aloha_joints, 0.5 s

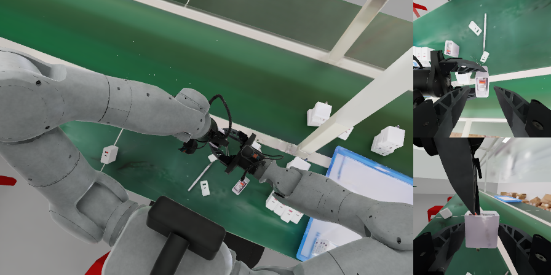R joints -168 50 121 -116 70 -43 -2, 325 58 169, 17 98 -13, 99 -16 3, 55. L joints 108 71 -117 -133 -6 -19 -22, 316 71 215, 23 -18 -96, 17 97 -14, 45. Camera 79 -28 1014, 26 14 -95, 46 -89 0
[1.886, 1.234, -2.038, -2.317, -0.098, -0.325, -0.383, 0.58, -2.938, 0.867, 2.118, -2.020, 1.222, -0.754, -0.030, 0.70]

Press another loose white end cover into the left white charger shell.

[1.710, 1.034, -1.821, -2.378, -0.099, -0.428, -0.505, 0.61, -2.921, 0.890, 2.094, -2.020, 1.232, -0.775, -0.041, 0.19]
